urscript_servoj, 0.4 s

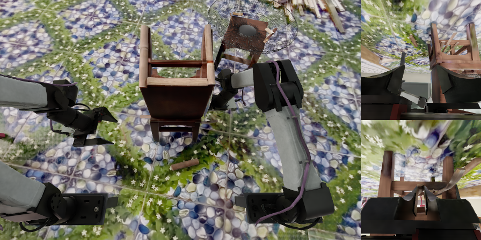R joints 10 167 109 -32 -20 94, 437 -144 142, -6 33 -94, -99 -11 2, 14. L joints 7 110 45 -29 20 -82, 253 250 310, -4 -35 -94, 100 -1 -4, 86. Camera 45 -2 899, 40 -2 -92, 0 -100 2
servoj([0.1725, 2.9113, 1.8970, -0.5578, -0.3457, 1.6366]) # right
rq_move(213) # right
servoj([0.1279, 1.9267, 0.7811, -0.5113, 0.3463, -1.4294]) # left
rq_move(2) # left

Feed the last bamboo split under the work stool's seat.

servoj([0.1786, 2.8955, 1.8903, -0.5654, -0.3276, 1.6248]) # right
rq_move(255) # right
servoj([0.1281, 1.8873, 0.7656, -0.5050, 0.3418, -1.4386]) # left
rq_move(0) # left
